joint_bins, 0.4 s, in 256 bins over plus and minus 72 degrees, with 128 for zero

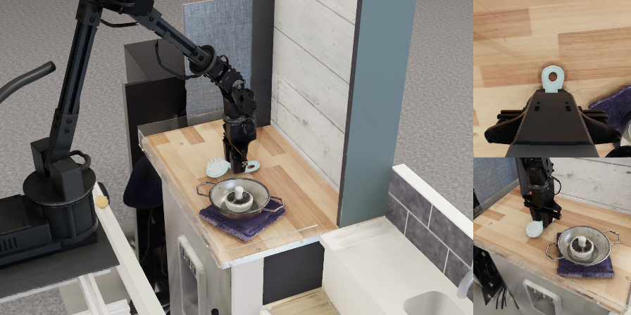R joints 12 22 24 3 42 14, 312 67 18, 4 0 -100, -8 -100 -1, 19. Camera -119 -914 716, 34 77 -54, 91 -40 0

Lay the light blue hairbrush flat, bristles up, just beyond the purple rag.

124 120 123 128 143 103 0
